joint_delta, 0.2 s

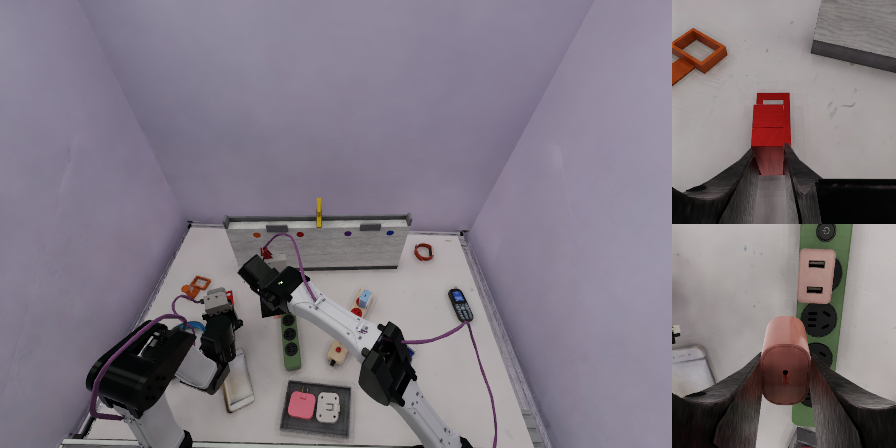R joints 55 138 136 -61 16 37, 340 128 128, 48 20 -86, 25 -96 -9, 29. L joints -16 105 18 74 -34 -8, 377 294 60, 93 32 -20, 33 -94 4, 16. Camera -46 -24 880, 69 -1 -72, 1 -100 3

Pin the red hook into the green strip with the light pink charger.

R500500500500500500471 L545458480494692556484
